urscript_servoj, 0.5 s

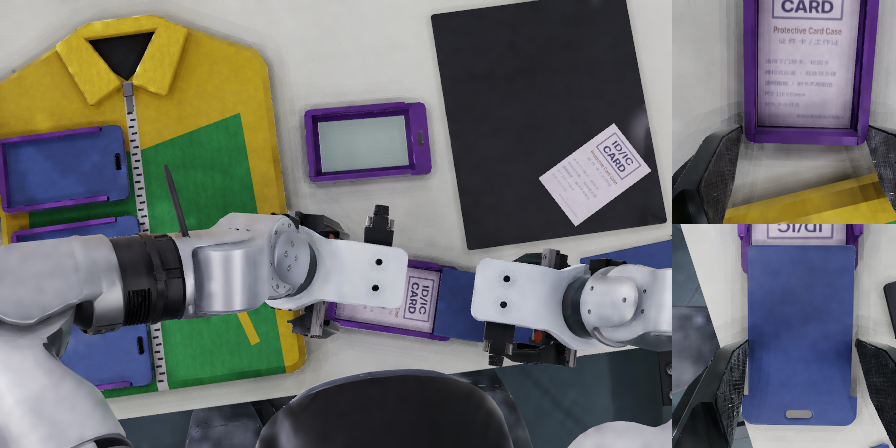R joints -70 -80 120 -28 49 9 -1, 145 -139 19, 12 43 -89, 96 -28 -1, 59. L joints -76 38 -95 -14 -42 44 -22, 185 1 19, -9 -34 -94, -97 26 0, 66. Camera 93 17 987, 15 -2 -99, -14 -99 0
servoj([-1.2180, -1.3978, 2.0909, -0.4833, 0.8546, 0.1570, -0.0136]) # right
rq_move(72) # right
servoj([-1.3246, 0.6574, -1.6554, -0.2441, -0.7371, 0.7706, -0.3883]) # left
rq_move(50) # left

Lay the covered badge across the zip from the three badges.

servoj([-1.2335, -1.3389, 2.0675, -0.5053, 0.9083, 0.2122, -0.0549]) # right
rq_move(107) # right
servoj([-1.3235, 0.6547, -1.6611, -0.2364, -0.7361, 0.7706, -0.3956]) # left
rq_move(95) # left
